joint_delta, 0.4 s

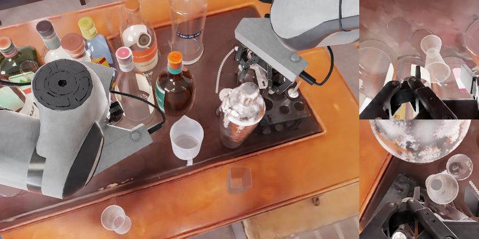R joints -2 8 19 -133 20 136 64, 467 -272 128, -12 26 -96, 89 46 1, 63. L joints 87 -32 -129 -122 -21 150 -46, 476 98 100, 26 8 -96, -25 97 1, 57. Camera 153 -3 761, 40 -12 -91, -29 -96 0

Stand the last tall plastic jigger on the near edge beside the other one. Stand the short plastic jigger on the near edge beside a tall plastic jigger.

R507536500503500528502501 L526468475512479529515501
